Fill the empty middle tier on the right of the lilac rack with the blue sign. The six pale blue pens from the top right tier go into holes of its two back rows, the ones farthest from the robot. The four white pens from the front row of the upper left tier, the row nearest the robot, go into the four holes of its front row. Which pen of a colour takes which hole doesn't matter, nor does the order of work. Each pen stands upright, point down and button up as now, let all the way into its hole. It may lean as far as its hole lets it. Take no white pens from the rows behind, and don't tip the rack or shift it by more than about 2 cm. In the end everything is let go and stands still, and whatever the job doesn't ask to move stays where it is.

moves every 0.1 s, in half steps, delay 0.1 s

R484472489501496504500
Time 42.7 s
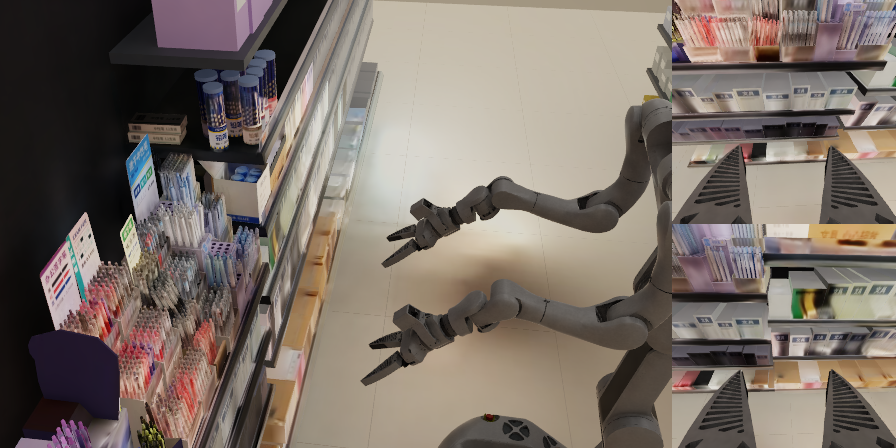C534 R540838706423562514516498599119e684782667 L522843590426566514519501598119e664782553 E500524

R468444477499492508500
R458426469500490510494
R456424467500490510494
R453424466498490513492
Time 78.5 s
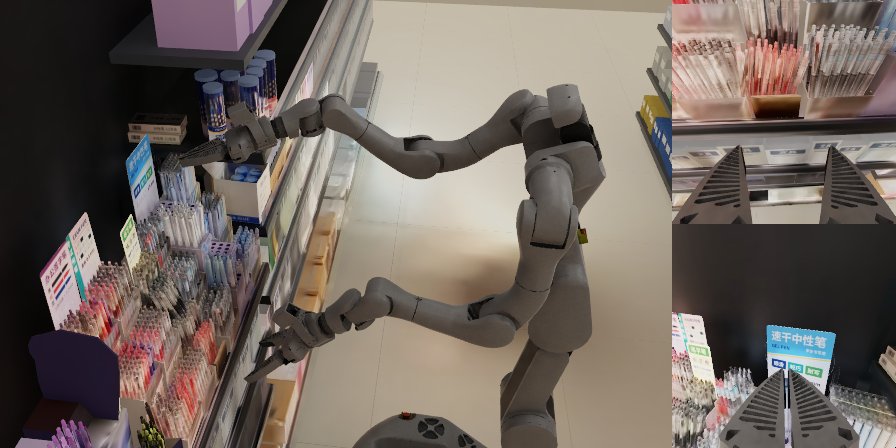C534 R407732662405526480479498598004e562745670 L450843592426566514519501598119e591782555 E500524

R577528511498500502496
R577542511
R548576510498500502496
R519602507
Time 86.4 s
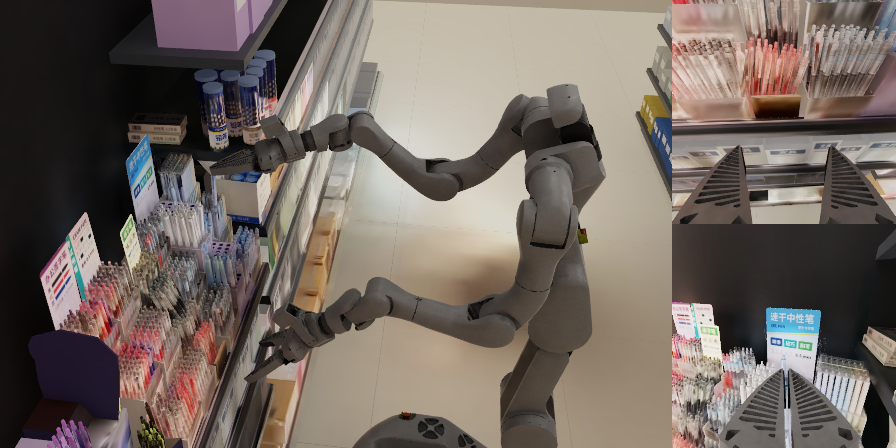C534 R421749668404520480479498598005e576763674 L450843592426566514519501598119e591782555 E500524

R490606504500500500496
R480592501
R480564499
R486544498
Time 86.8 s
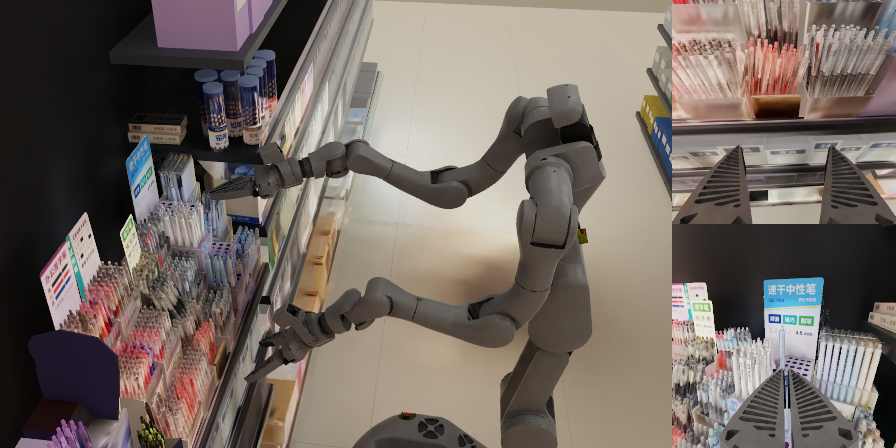C534 R418766669404520479479498598005e581768673 L450843592426566514519501598119e591782555 E500524

R492520499
R496506501
hold
hold
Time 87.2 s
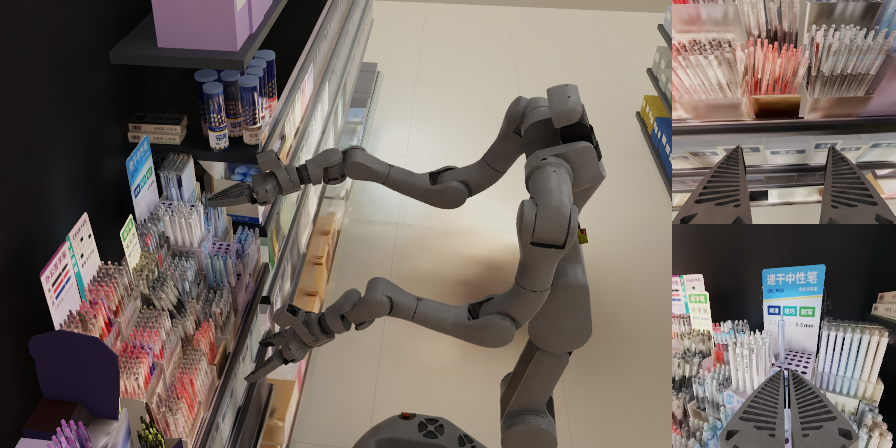C534 R417769669404520479479498598005e581768673 L450843592426566514519501598119e591782555 E500524

hold
R500508498
R500516498
R500524498
R500530498502500500496
R500532498
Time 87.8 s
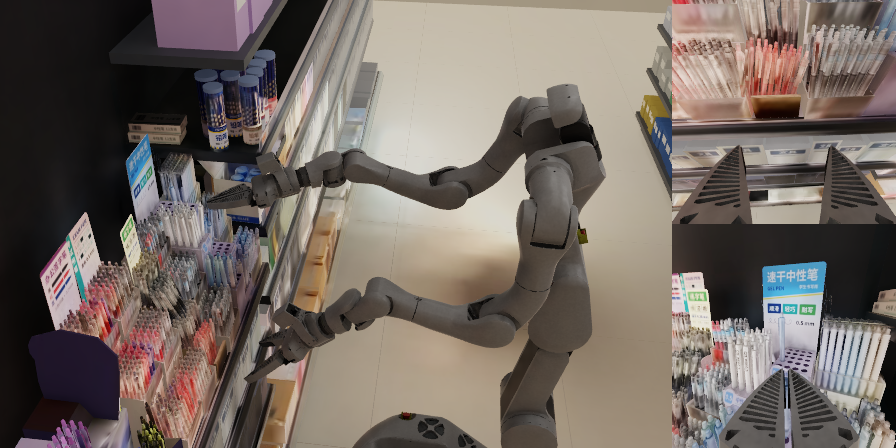C534 R416772668404520479479497598005e581768673 L450843592426566514519501598119e591782555 E500524

R498534500502502498496
R498534498503502495496
R497530492505500493496
R495520495503500495496
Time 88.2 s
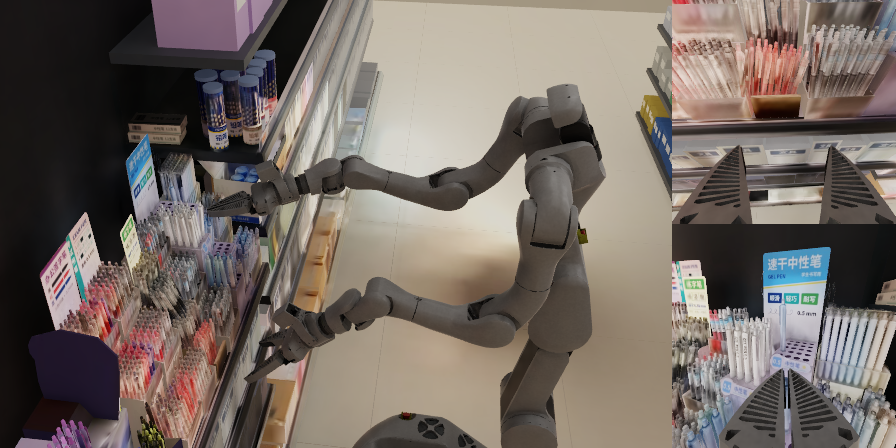C534 R416777667405522480479495598005e582768672 L450843592426566514519501598119e591782555 E500524

R495516497503500495496
R498514498
R500510500
R502508500500500498514
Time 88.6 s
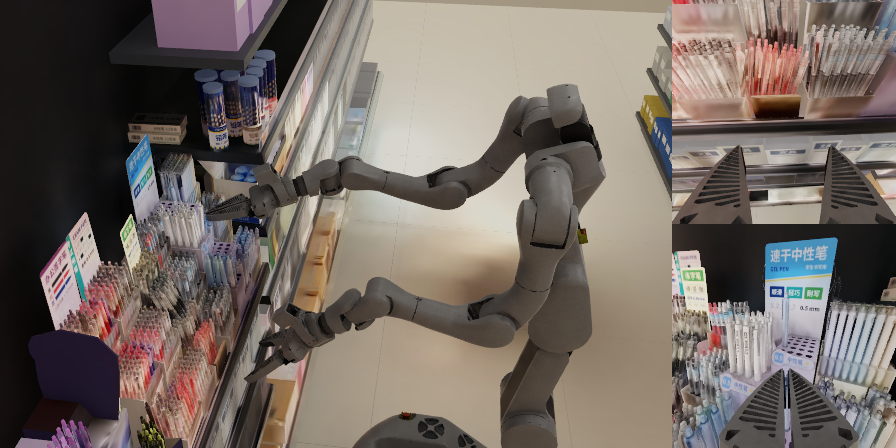C534 R415779667405524481479494598005e581767672 L450843592426566514519501598119e591782555 E500524

R500506500500500500508
R500506500500500500506
R502504500
R502504500
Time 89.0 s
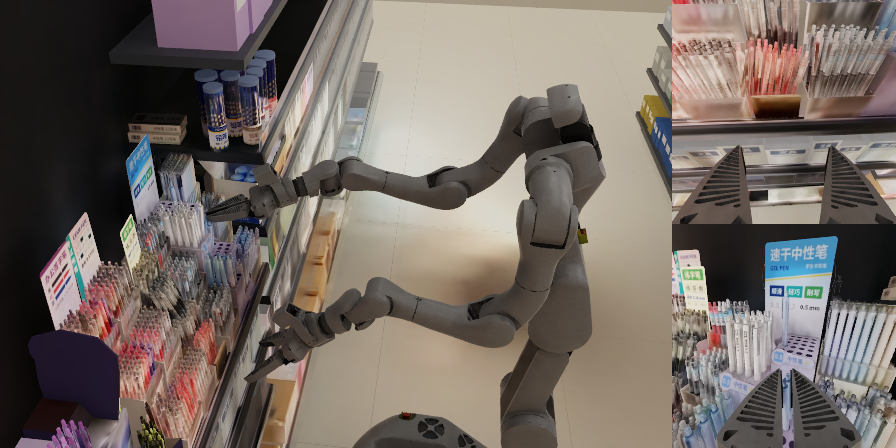C534 R415779667405524481479494598012e581767672 L450843592426566514519501598119e591782555 E500524

R502504502
R513498504495500495500
R525492506492500491500
R524466508493500493500
R519446505495500497500
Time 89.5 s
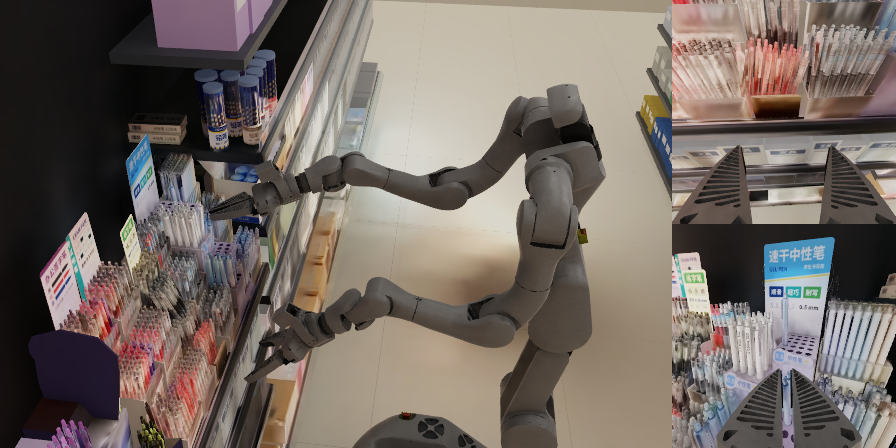C534 R419777667406527480479498598012e580767673 L450843592426566514519501598119e591782555 E500524

R486430498498500498509
R456424491498500500509
R441418486498500502514
R438420484498500500510
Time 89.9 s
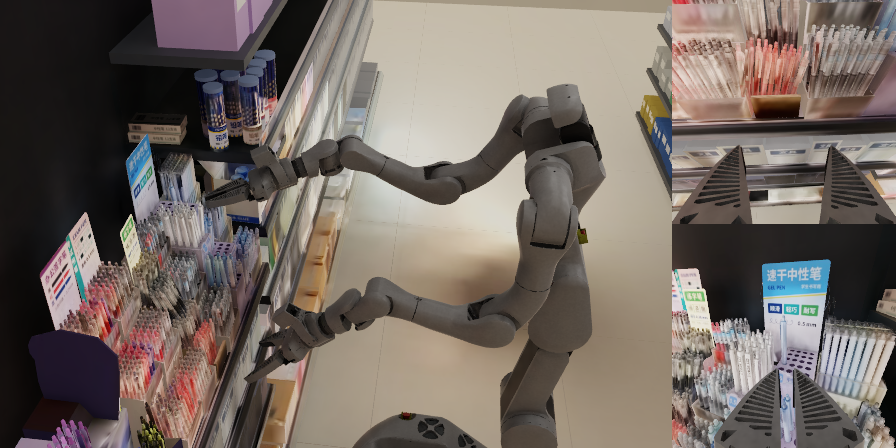C534 R411762666406528480479499598025e573759672 L450843592426566514519501598119e591782555 E500524

R451430486498500500507
R463436488
R483464493
R493482497
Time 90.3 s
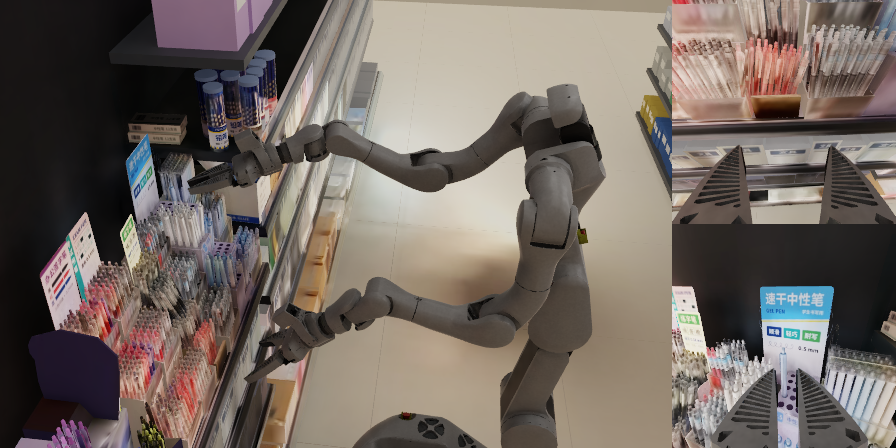C534 R405753665406527480479499598029e566752671 L450843592426566514519501598119e591782555 E500524

hold
hold
hold
R486482492501500496489
R471462487503500493489
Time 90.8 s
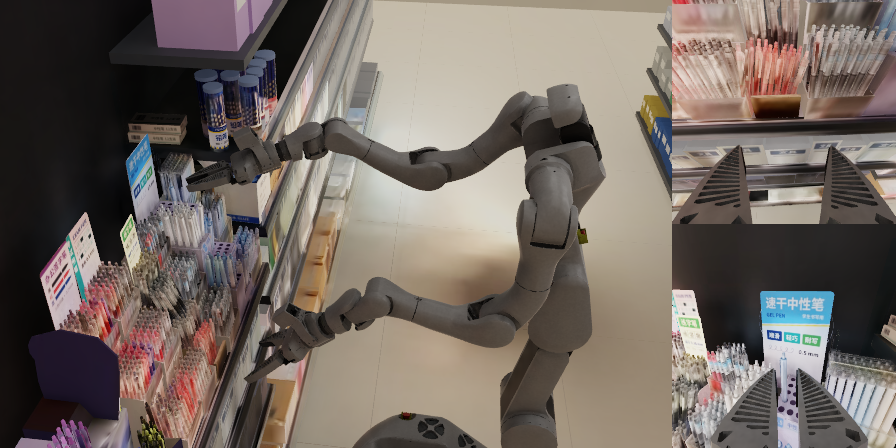C534 R405753665406529480479499598024e564748671 L450843592426566514519501598119e591782555 E500524

R456462483505498495490
R449478487505498495500
R456486489
R464484490502500500500
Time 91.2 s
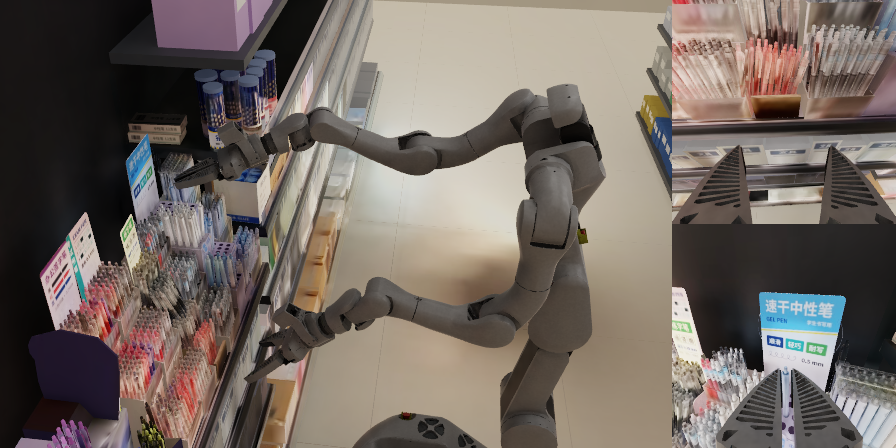C534 R396749662408533480478498598014e557737669 L450843592426566514519501598119e591782555 E500524

R477492494
R487490498
R494494501502500502486
R496496501502500502486
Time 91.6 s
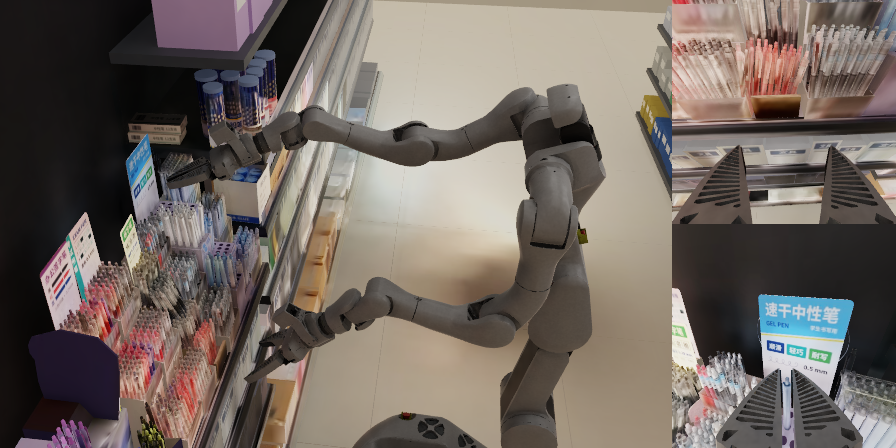C534 R394750661408534481478498598005e555731668 L450843592426566514519501598119e591782555 E500524

R498494500
R498494500
R498496500
R498484500
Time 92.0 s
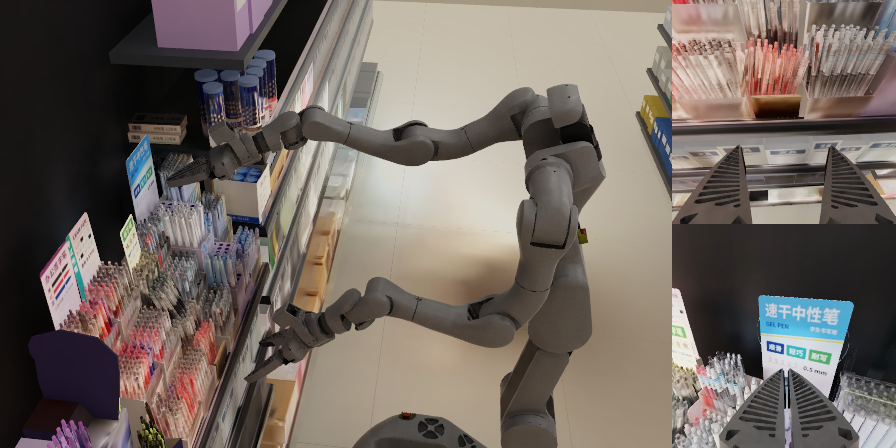C534 R393749661408534481478497598005e555730668 L450843592426566514519501598119e591782555 E500524

R498468500
R502450502498500502496
R507442503497500505496
R518446511493500509496
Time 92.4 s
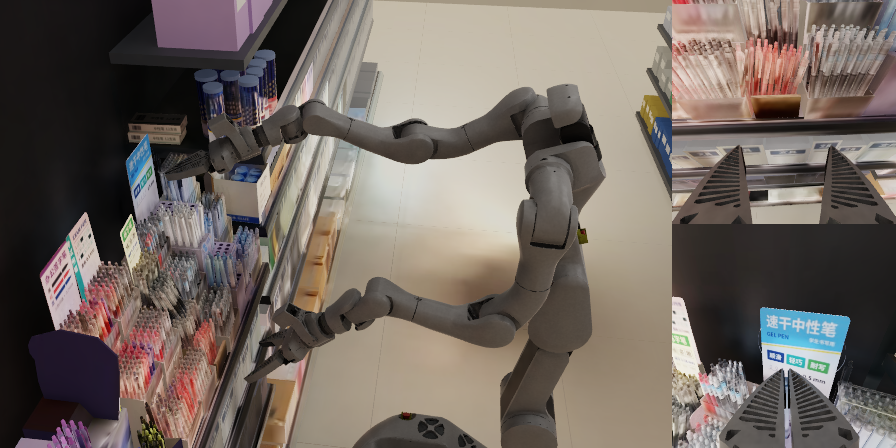C534 R394740661407532481479497598004e555731669 L450843592426566514519501598119e591782555 E500524

R529456515492500510496
R546488520494500503496
R557504525
R564512527498500500496e532568531
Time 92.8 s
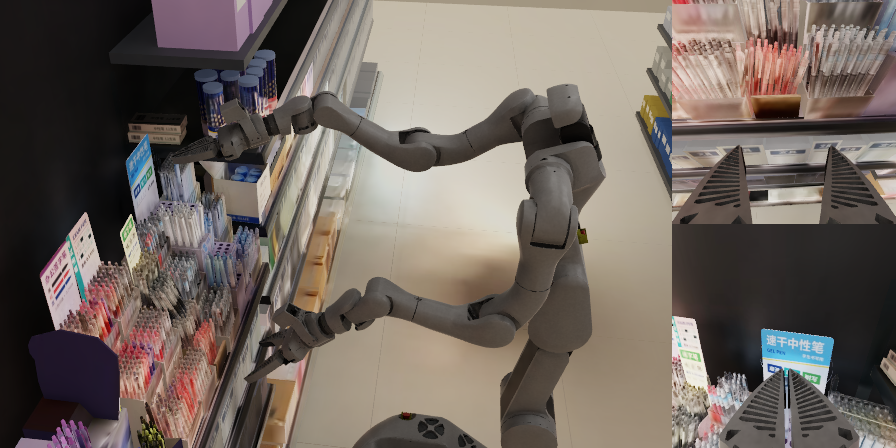C534 R403732665406526480479499598004e560741672 L450843592426566514519501598119e591782555 E500524

R568512529e536566532
R573516534
R575516532500500500496
R561538526
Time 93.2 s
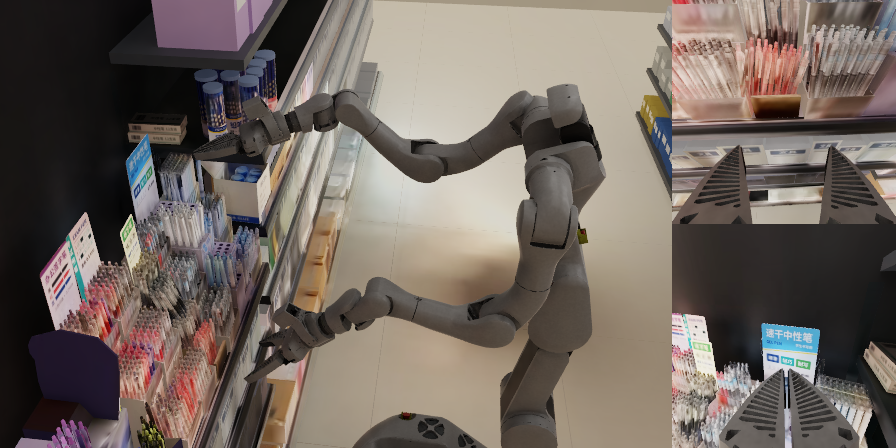C534 R415732670405525480479498598004e566752676 L450843592426566514519501598119e591782555 E500524

R548564520500500502496
R528588511499500504496
R513598506
R505604505499500504496
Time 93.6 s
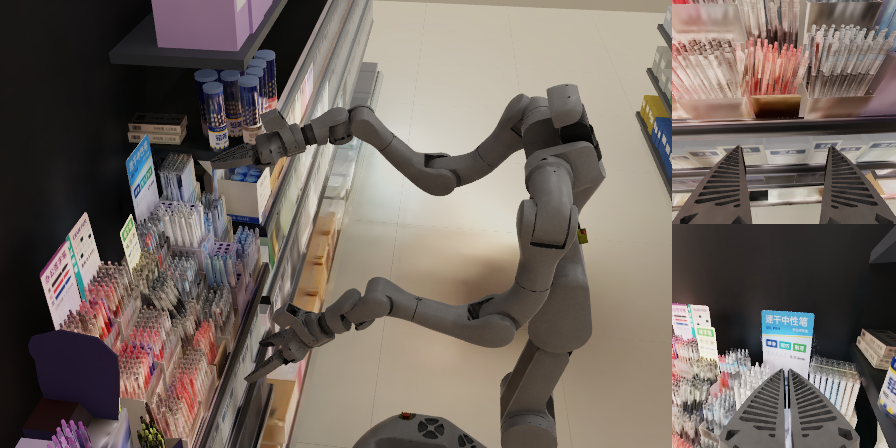C534 R421749672404521480479498598004e576763678 L450843592426566514519501598119e591782555 E500524

R499604506
R490596504
R480582499
R482556499
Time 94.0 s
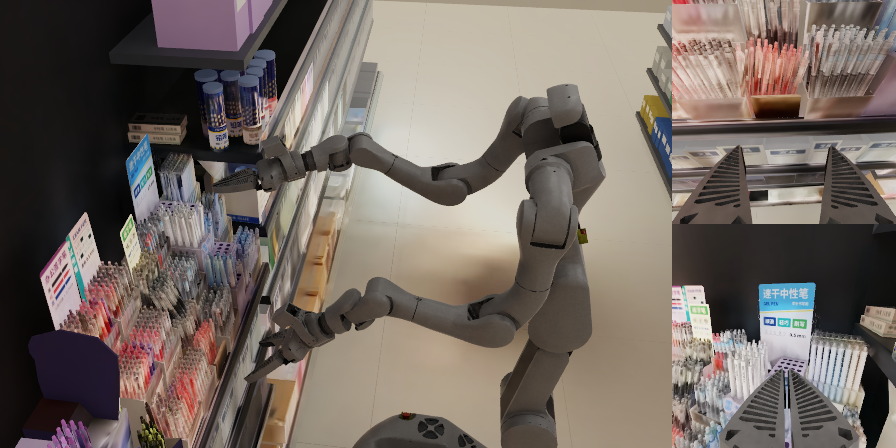C534 R419764673404520480479498598004e581768677 L450843592426566514519501598119e591782555 E500524

R486536498
R493516497
R498502498
R500496498
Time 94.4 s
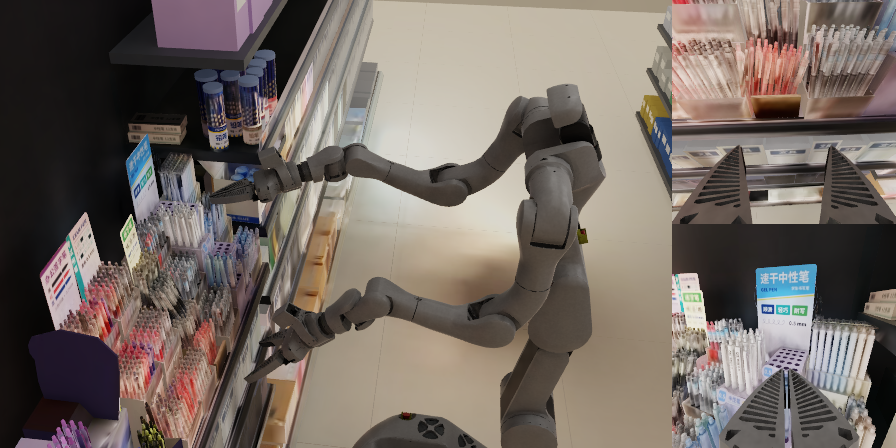C534 R418769673404521480479498598004e581768677 L450843592426566514519501598119e591782555 E500524

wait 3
R498506498
R498516498
R500524498
R500528498
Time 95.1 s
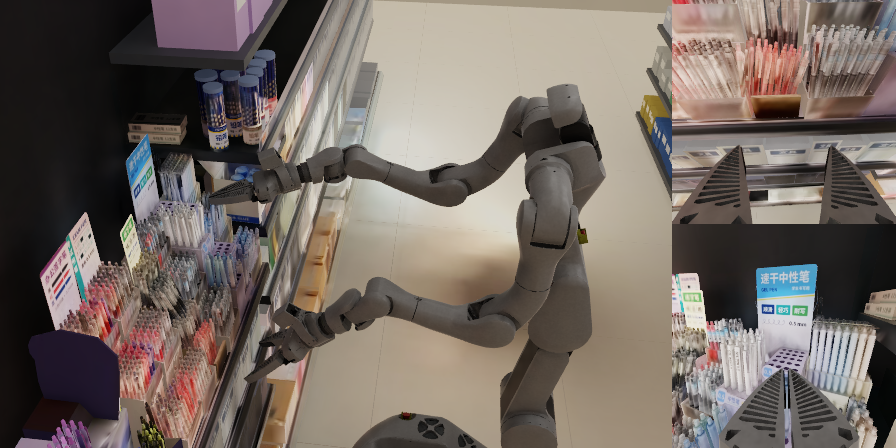C534 R417771673404520480479498598004e582768677 L450843592426566514519501598119e591782555 E500524

R499532496502500500496
R499534496
R497534496503500495496
R496532499505500493496
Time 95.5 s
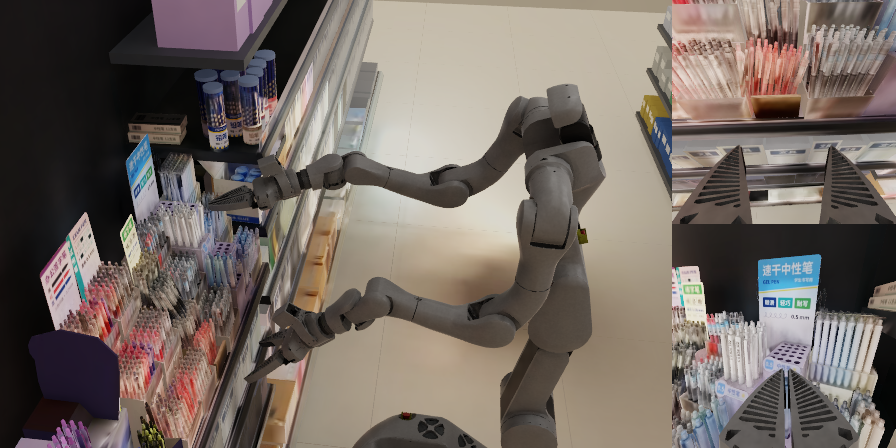C534 R417776672404521480479496598004e582769676 L450843592426566514519501598119e591782555 E500524

R496524499503500495496
R496522499503502495496
R498514500
R498506500
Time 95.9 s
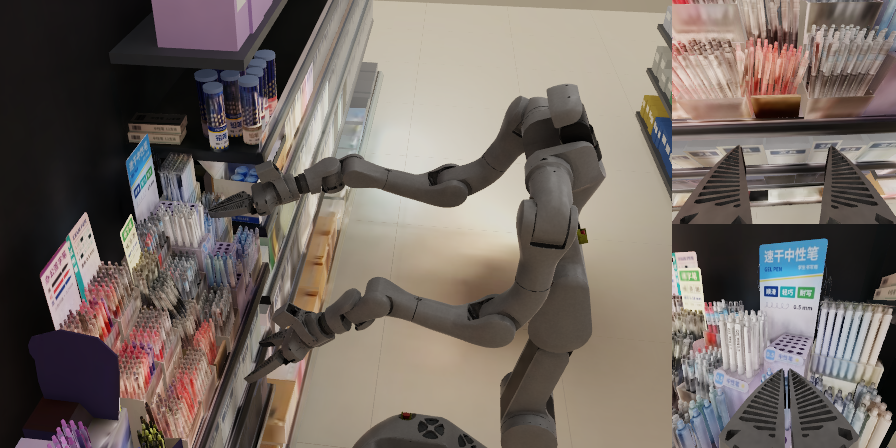C534 R416779671405524481479494598004e582768676 L450843592426566514519501598119e591782555 E500524

R500506502500500498514
R500506502500500498508
R500506500500500498506
R500508502
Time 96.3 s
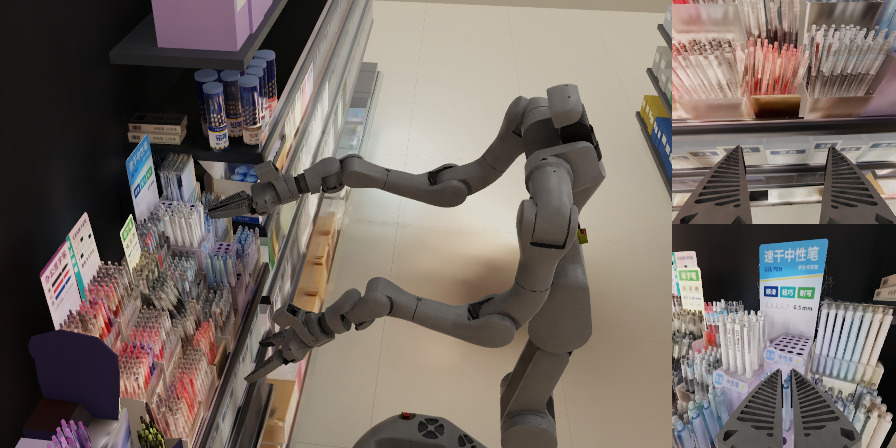C534 R416779671405524481479494598012e581768676 L450843592426566514519501598119e591782555 E500524

R500506502
hold
R515494504495500495500
R529484505490500492500
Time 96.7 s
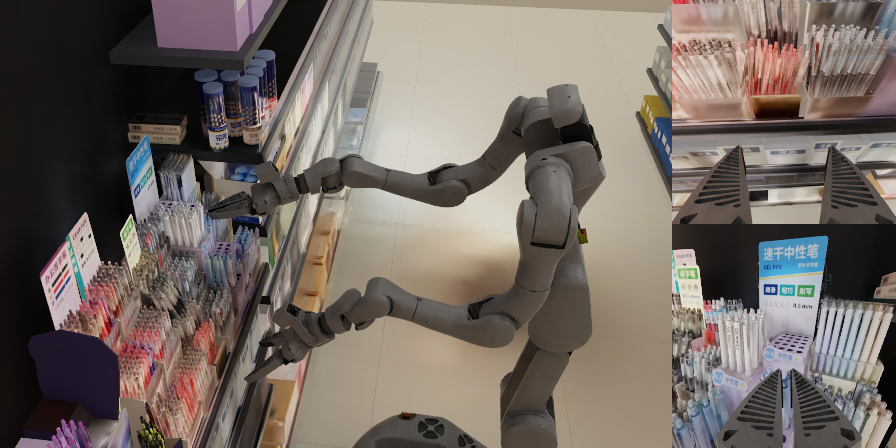C534 R417779671405525480478496598012e582768676 L450843592426566514519501598119e591782555 E500524

R530458497493500495500
R524442484
R519450446498500500515
R515470412498502500515
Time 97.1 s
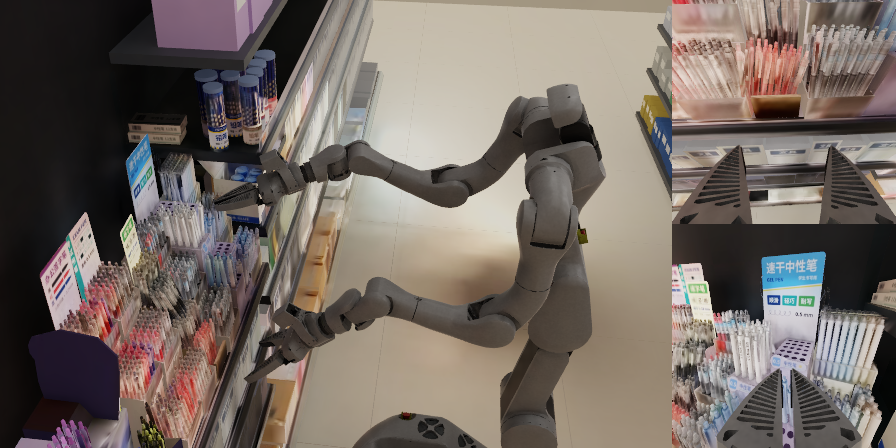C534 R422769664406527480479499598021e582768673 L450843592426566514519501598119e591782555 E500524

R501470425500500498512
R488458457500500498506
R486462488
R493486497
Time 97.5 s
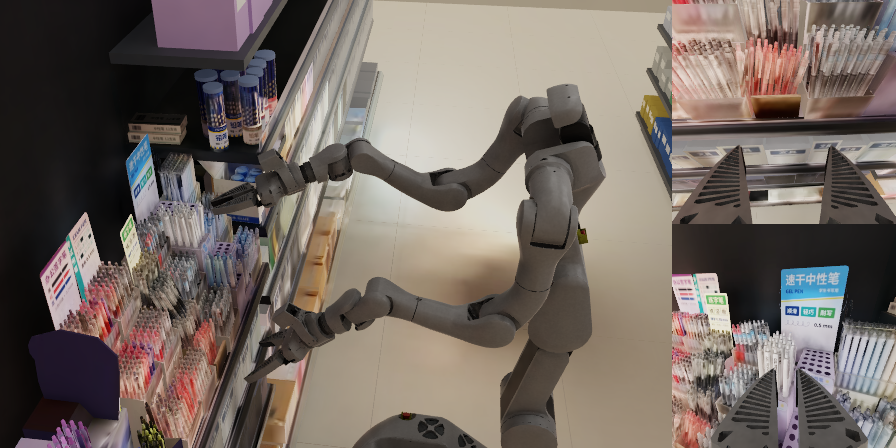C534 R421763656406527479478500598029e580767669 L450843592426566514519501598119e591782555 E500524

R498500502
hold
hold
R488480502498500502489
R478462502499500504489
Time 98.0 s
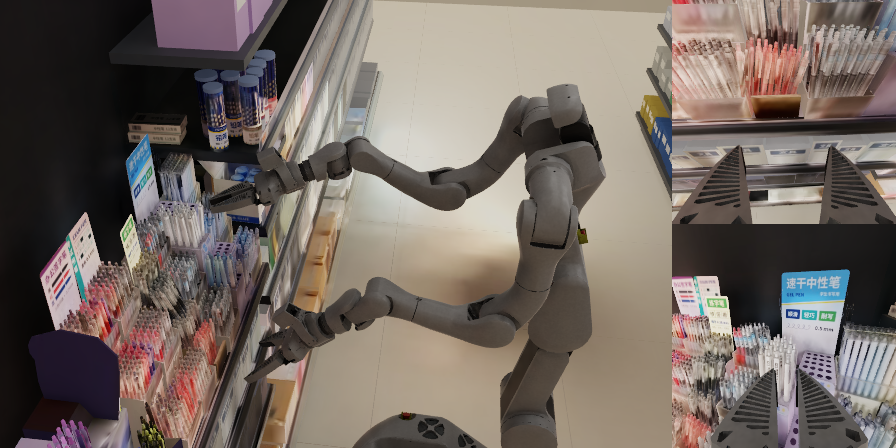C534 R421763656406528479478499598024e579765669 L450843592426566514519501598119e591782555 E500524

R467466498497500507490
R461480497497500507500
R467492498
R475492498497500505500
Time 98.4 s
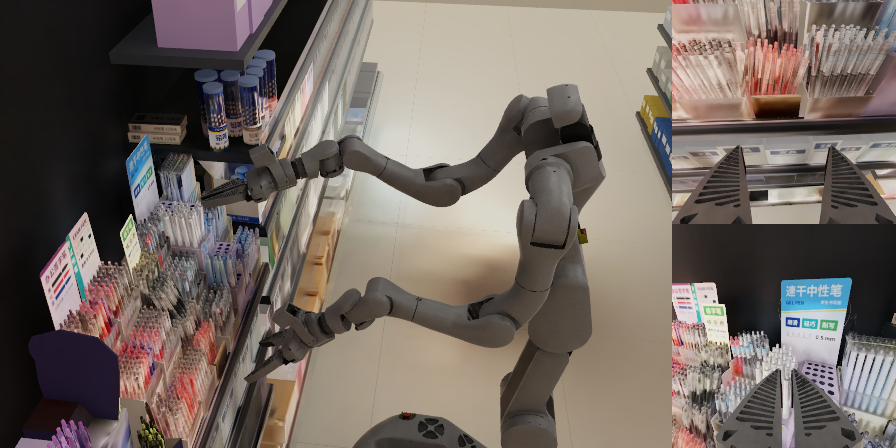C534 R414760655405525479478500598015e575762668 L450843592426566514519501598119e591782555 E500524

R486494498
R492498499
R496496501498500502486
R496494503498502502486
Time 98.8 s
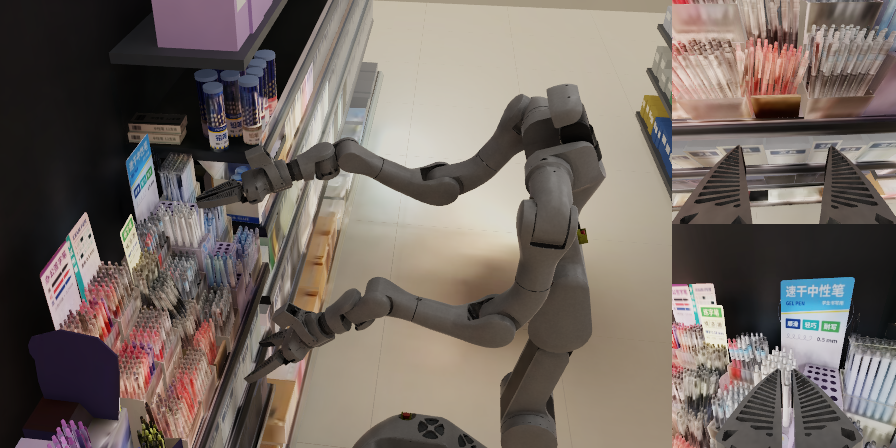C534 R412760655405524479478500598005e574761668 L450843592426566514519501598119e591782555 E500524

R498494502
R498496500
hold
R498484502
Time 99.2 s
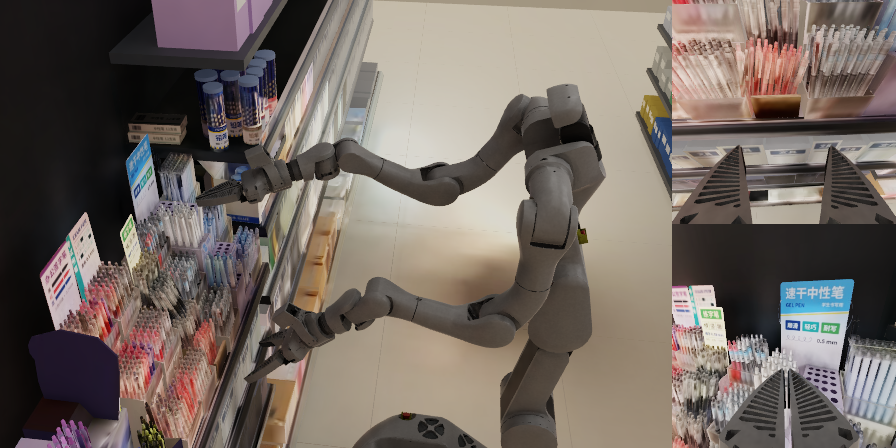C534 R412759654405523479479500598005e574761667 L450843592426566514519501598119e591782555 E500524

R500468502
R498446500500500498496
R496432499501500496496
R500422498503500495496
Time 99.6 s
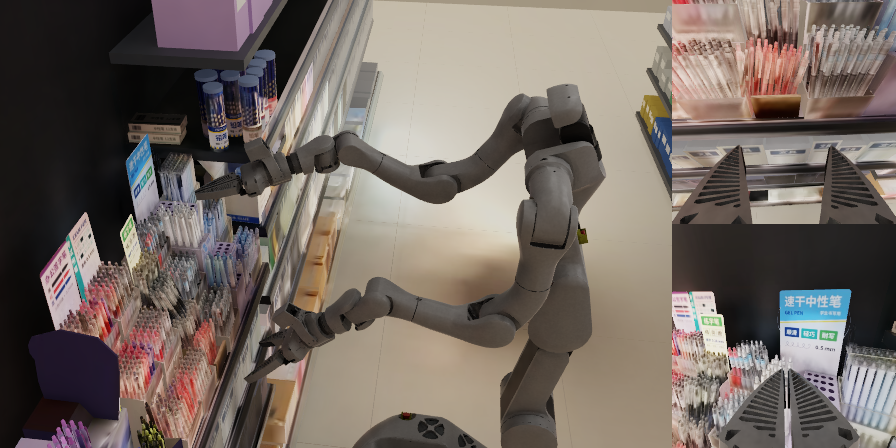C534 R412751655405525480479500598005e572758667 L450843592426566514519501598119e591782555 E500524

R506420499503500495496
R537446512
R567472525
R567528525500500502496
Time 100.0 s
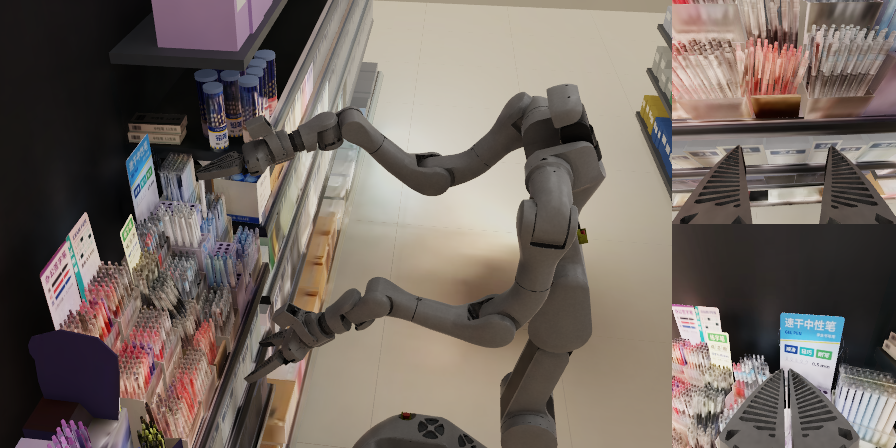C534 R420739658405525480479499598005e572758669 L450843592426566514519501598119e591782555 E500524

R556564519
R532594509498498500496
R513604502496498503496
R500606498
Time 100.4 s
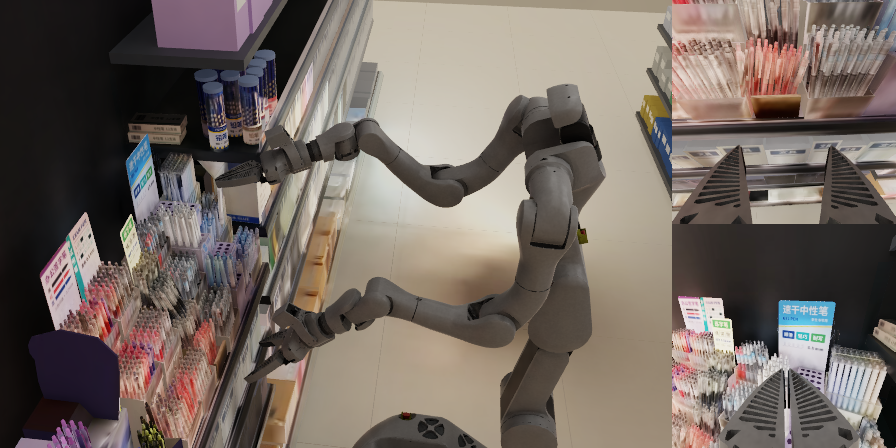C534 R425753660405523480479499598005e580766671 L450843592426566514519501598119e591782555 E500524

R497600494
R497570492
R497550494
R497524496
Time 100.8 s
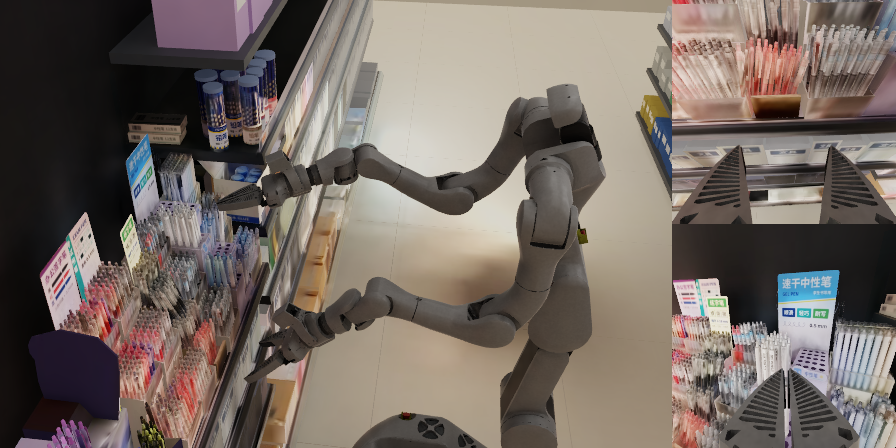C534 R424767659405523479479500598005e586771670 L450843592426566514519501598119e591782555 E500524

R499510496
R501502496
R501502496
hold
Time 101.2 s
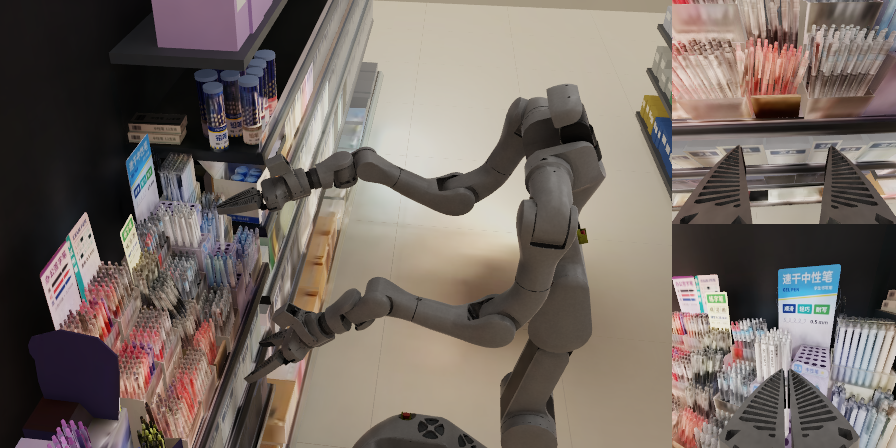C534 R425769659405524479479500598005e586771670 L450843592426566514519501598119e591782555 E500524

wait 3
R500510500
R500518500
R500526500
R498526500502500498496
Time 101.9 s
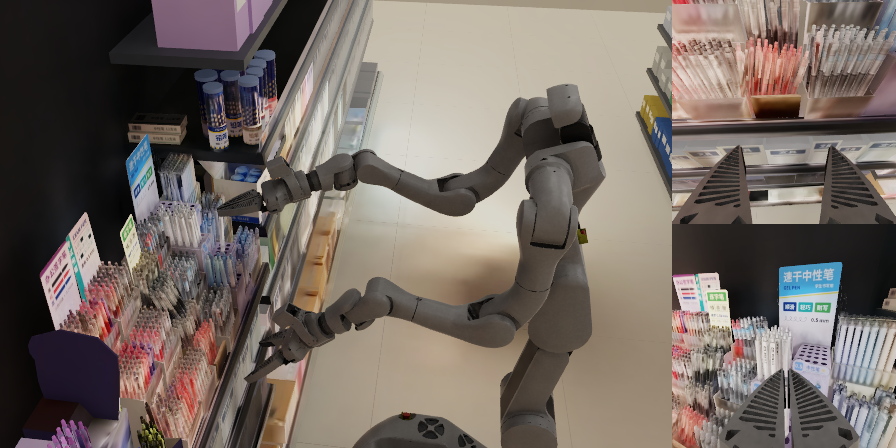C534 R425772658405524479478499598005e587772670 L450843592426566514519501598119e591782555 E500524

R498528498
R498528498502500498496
R497528496506500497496
R497528494508502497496
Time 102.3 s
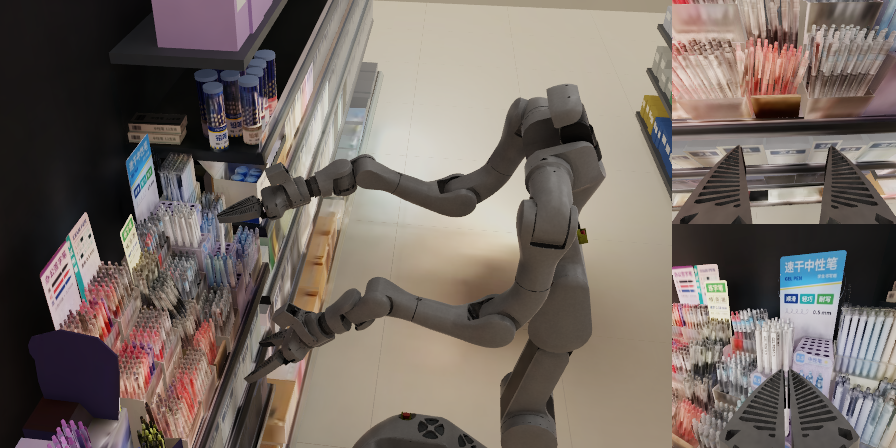C534 R424777658405525479478498598005e587772670 L450843592426566514519501598119e591782555 E500524

R495520495
R495512495504500499496
R496506499
R498500500
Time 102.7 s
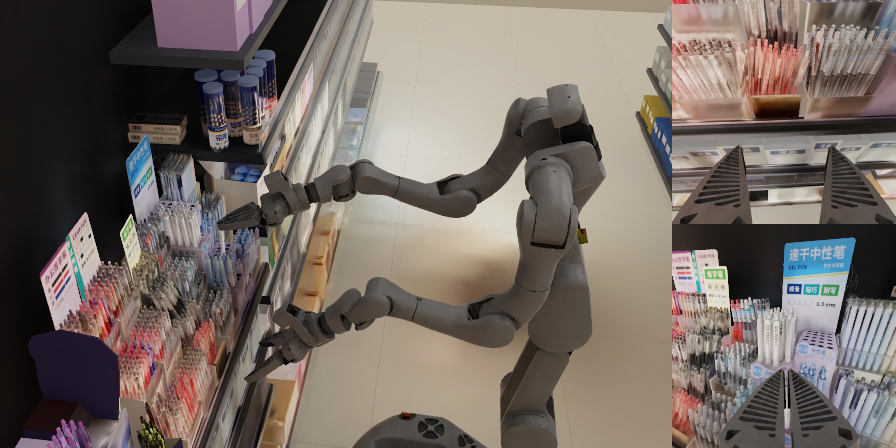C534 R424780657406527481479495598005e588772669 L450843592426566514519501598119e591782555 E500524

R498498500500500500514
R498498500500500500508
R498498500500500500505
hold
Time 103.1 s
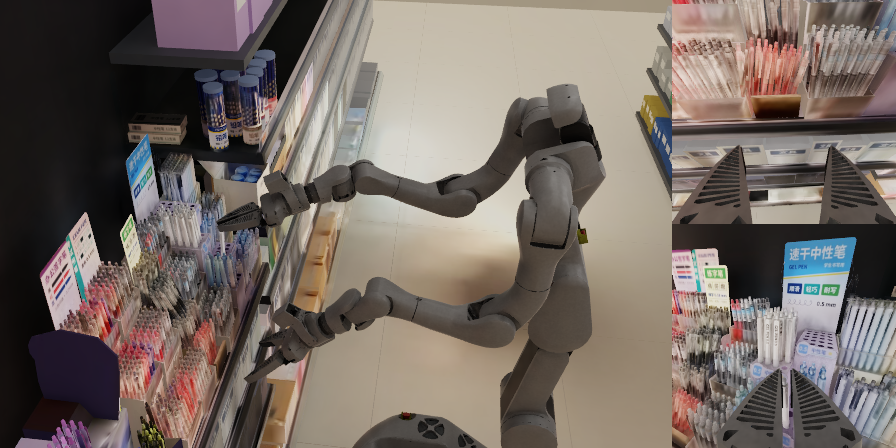C534 R424780657406527481479495598012e588772670 L450843592426566514519501598119e591782555 E500524

hold
hold
R511496502496500499500
R523490504491500497500
R525472506493500497500
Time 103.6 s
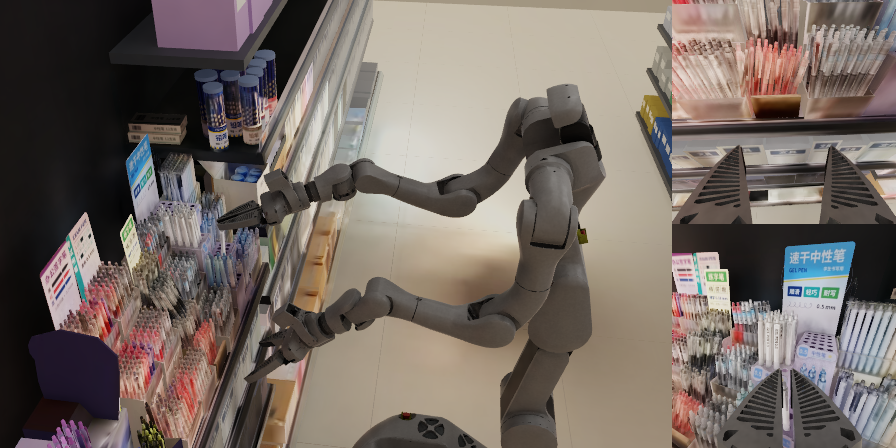C534 R426777657406527480479497598012e587772669 L450843592426566514519501598119e591782555 E500524

R523456502495500497500
R491450483496500499517
R461450464498500500517
R460452466498500500512
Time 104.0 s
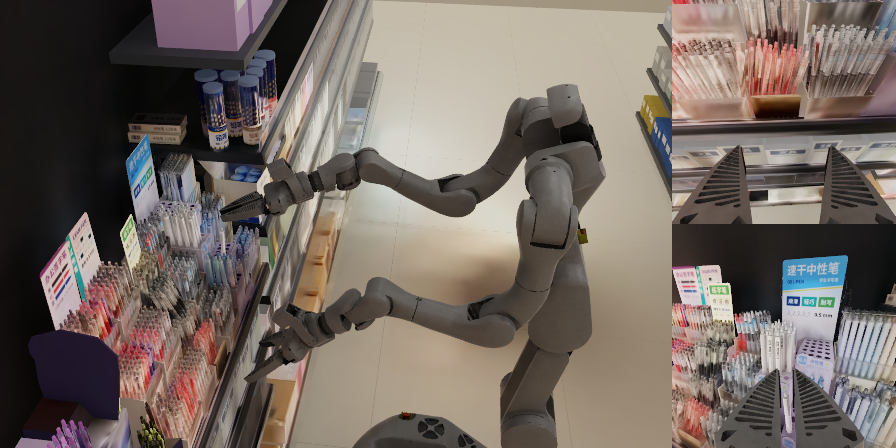C534 R424769654406527480479499598026e585770668 L450843592426566514519501598119e591782555 E500524

R470452481
R485472495
R494490501
hold
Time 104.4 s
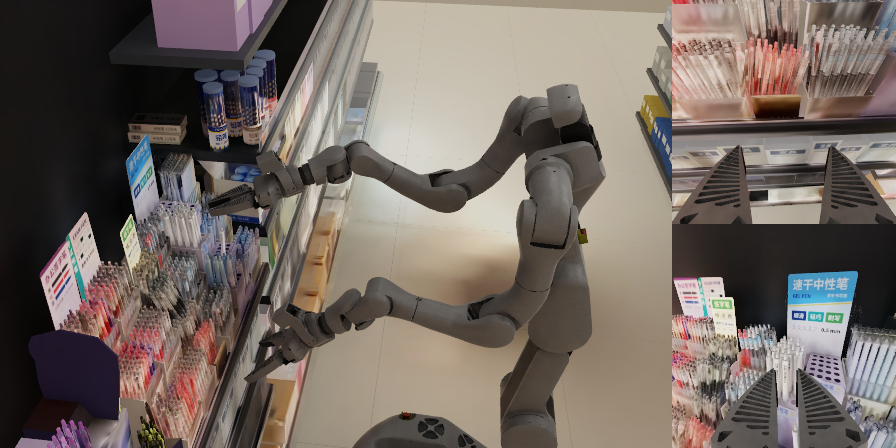C534 R421763652406527479478499598029e579765668 L450843592426566514519501598119e591782555 E500524

R500504502
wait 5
R490492504501486496495
R481482505503472493495
R472468513505470495489
R468466512504470497492
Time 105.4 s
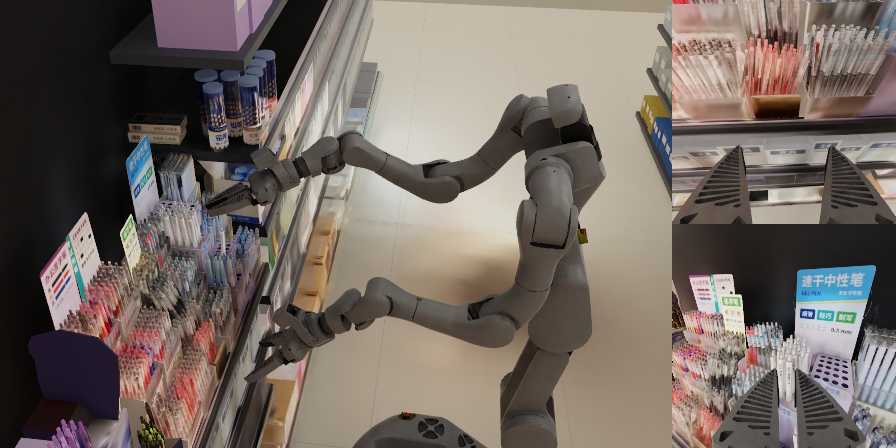C534 R418762652412532466464500593020e573760674 L450843592426566514519501598119e591782555 E500524

R467472498504474499494
R469480495504480499500
R474486488502488500500
R474486488
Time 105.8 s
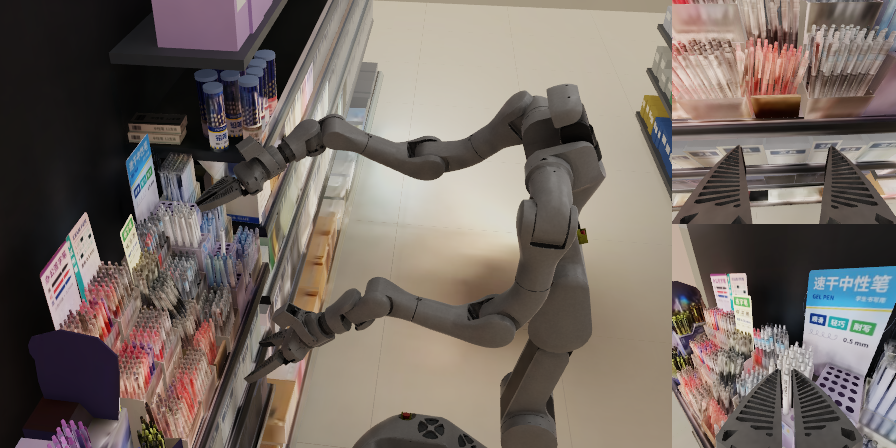C534 R412760651418534454451499587015e564749681 L450843592426566514519501598119e591782555 E500524

R481492483
R485496484
R492498489
R497498492
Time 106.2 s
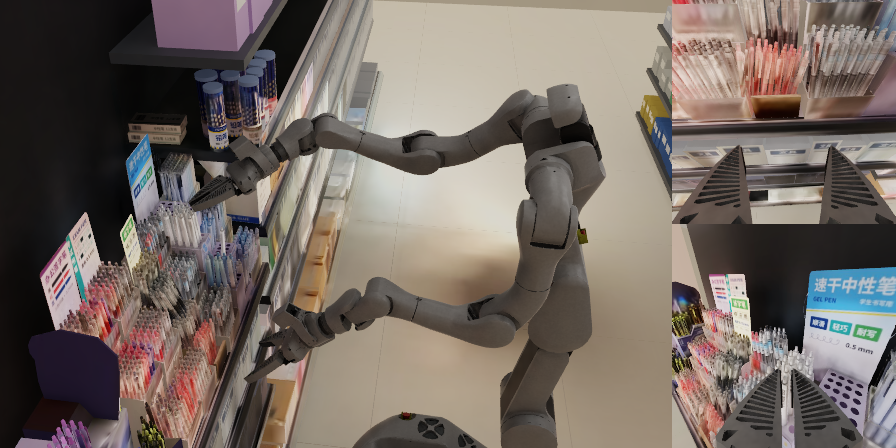C534 R410760649418534454451499587015e562746680 L450843592426566514519501598119e591782555 E500524

R497498494500498502486
R497498494500498502486
R499498494
R501496494
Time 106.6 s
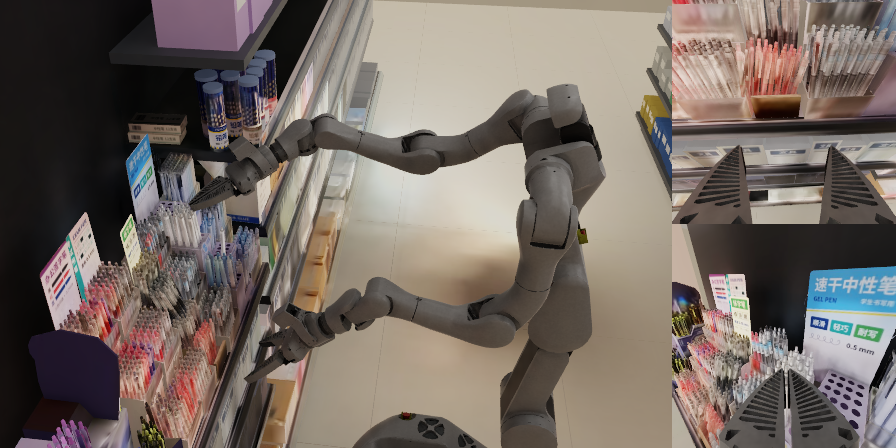C534 R409760649418534454450499587005e562746680 L450843592426566514519501598119e591782555 E500524

R499498496
R500484498
R500468498
R502450502498504500496
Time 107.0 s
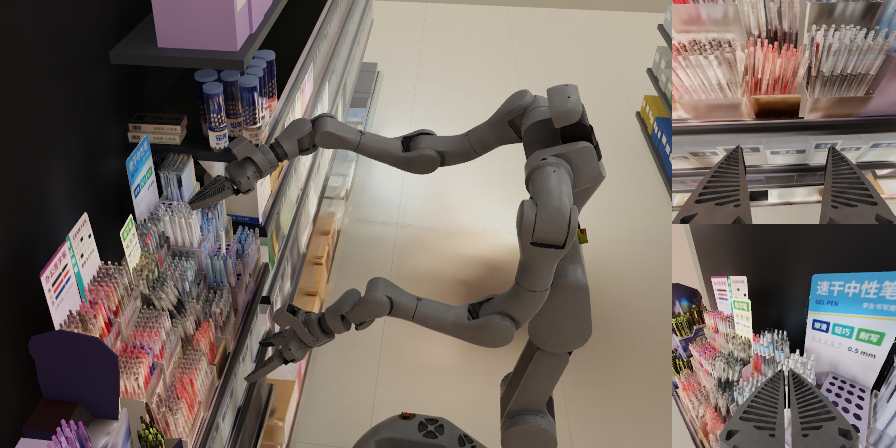C534 R409757648418533453450498586005e561745679 L450843592426566514519501598119e591782555 E500524

R505442505496510503496
R508436509495518505496
R513444506495522505496
R534466518495522505496
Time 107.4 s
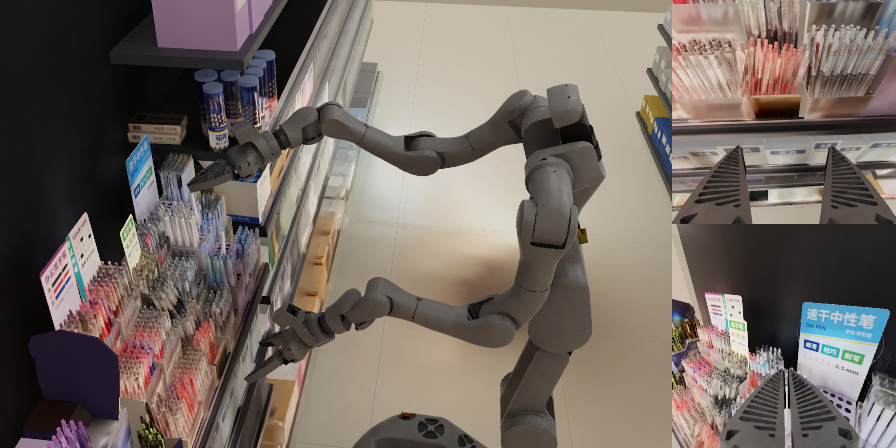C534 R410743650412529462460498592004e563748677 L450843592426566514519501598119e591782555 E500524

R551484538496522503496
R564504554498520500496
R569510559500520500496
R556544551500516500496
